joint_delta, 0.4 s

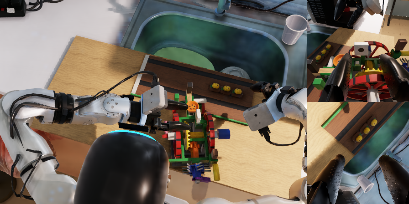R joints -54 -78 40 26 -9 -46 53, 348 -241 139, 50 32 -80, 54 61 58, 51. L joints -96 62 -106 -24 -88 -11 -8, 254 -64 164, 18 -95 -26, -98 -19 0, 40. Camera -90 -50 860, 47 8 -88, 16 -99 0

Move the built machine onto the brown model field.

R500500500500500500500501 L500438508534485501532499
